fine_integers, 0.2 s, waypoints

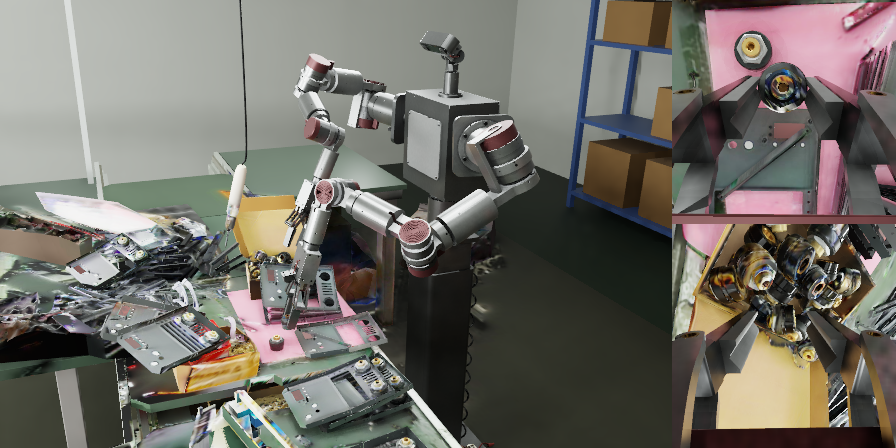R 407 -92 123, 40 -1 -92, 83 44 36, 45. L 524 258 60, 28 -3 -96, -5 -100 2, 36. Camera 938 1738 880, -32 -88 -34, -94 34 0
40732,-9226,12257,14745,23481,2952,4453,52444,25818,6025,30871,-665,4477,3648

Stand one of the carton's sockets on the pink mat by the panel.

40698,-9440,12080,14548,23454,2790,4328,52463,25970,5945,30930,-743,4453,0
